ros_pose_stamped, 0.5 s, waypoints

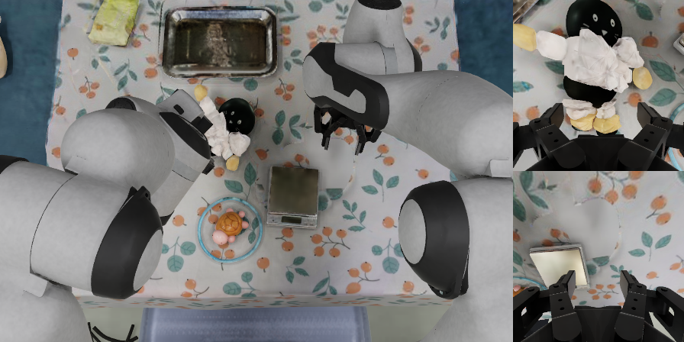R 479 -160 118, -37 5 -93, -13 -99 -1, 52. L 479 135 56, 23 -27 -94, -71 -70 2, 85. Camera -1 -19 1278, 34 2 -94, 6 -100 0
right_pose: {position: {x: 0.4785, y: -0.1605, z: 0.1181}, orientation: {x: -0.979, y: 0.061, z: 0.192, w: 0.016}}
right_gripper: {position: 0.0521}
left_pose: {position: {x: 0.4789, y: 0.1352, z: 0.0565}, orientation: {x: 0.908, y: -0.378, z: 0.162, w: 0.079}}
left_gripper: {position: 0.0849}

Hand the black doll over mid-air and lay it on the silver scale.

right_pose: {position: {x: 0.4794, y: -0.1609, z: 0.1198}, orientation: {x: -0.980, y: 0.061, z: 0.192, w: 0.012}}
right_gripper: {position: 0.0518}
left_pose: {position: {x: 0.4936, y: 0.1353, z: 0.0288}, orientation: {x: 0.910, y: -0.377, z: 0.158, w: 0.068}}
